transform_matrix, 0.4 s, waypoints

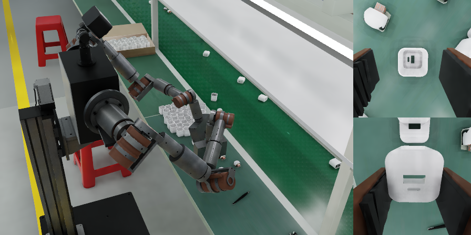R 419 -190 100, 0 3 -100, 100 1 0, 34. L 482 -39 87, 21 -28 -94, -79 -61 0, 48. Camera -241 -1458 1342, 30 77 -56, 93 -37 0
right matrix: -0.007 1.000 0.001 0.419 0.999 0.007 0.035 -0.190 0.035 0.002 -0.999 0.100; gripper: 0.034
left matrix: 0.573 -0.792 0.209 0.482 -0.743 -0.610 -0.277 -0.039 0.347 0.003 -0.938 0.087; gripper: 0.048

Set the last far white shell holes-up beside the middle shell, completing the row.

right matrix: -0.007 1.000 0.003 0.419 1.000 0.007 0.026 -0.191 0.026 0.003 -1.000 0.096; gripper: 0.029
left matrix: 0.582 -0.788 0.199 0.478 -0.735 -0.615 -0.285 -0.041 0.347 0.019 -0.938 0.080
